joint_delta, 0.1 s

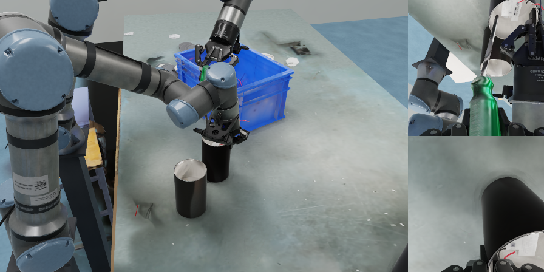R joints -65 -103 -110 -41 99 150, 573 -59 139, 17 25 -95, -83 56 -1, 7. L joints -85 -112 -63 -133 58 -43, 509 -2 352, -48 -58 -66, 83 -55 -11, 33. Camera 337 -899 839, 14 78 -61, 98 -18 0

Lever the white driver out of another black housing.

R501497496506499503493 L498503462537499499467
